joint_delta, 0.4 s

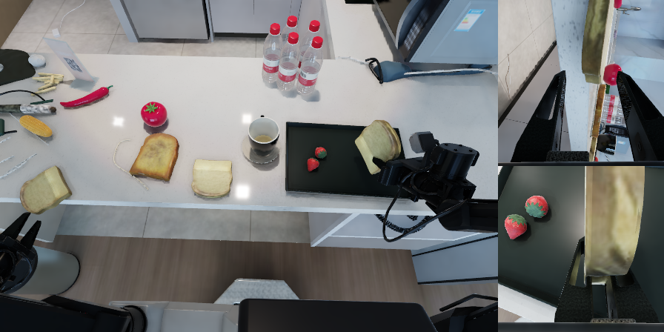R joints -3 104 -35 -35 21 1, 400 -280 98, 75 34 -56, 26 -94 -23, 10. L joints 78 138 -39 -47 -75 -39, 228 631 13, 97 -5 -24, 24 -2 97, 44. Camera 73 45 693, 45 2 -89, 4 -100 0

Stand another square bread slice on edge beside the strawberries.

R627569465456359448498 L424529524306549351499
